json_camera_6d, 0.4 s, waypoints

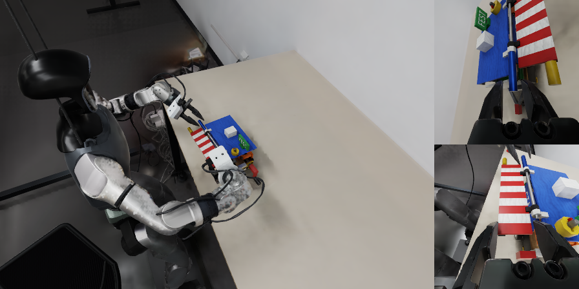R 1 58 835, -34 -33 88, 85 -50 13, 44. L -65 -81 937, 78 60 19, -62 70 34, 22. Camera 792, 0 -64 -77
{"right": {"position": [0.001, 0.058, 0.835], "rotation": [-0.397, -0.798, -0.453, 0.854, -0.502, 0.135], "gripper": 0.044}, "left": {"position": [-0.065, -0.081, 0.937], "rotation": [-0.074, 0.385, -0.920, -0.622, 0.703, 0.345], "gripper": 0.022}}

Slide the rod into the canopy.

{"right": {"position": [0.003, 0.063, 0.841], "rotation": [-0.543, -0.706, -0.455, 0.802, -0.596, -0.034], "gripper": 0.000}, "left": {"position": [-0.088, -0.100, 0.936], "rotation": [-0.070, 0.380, -0.922, -0.622, 0.706, 0.338], "gripper": 0.022}}
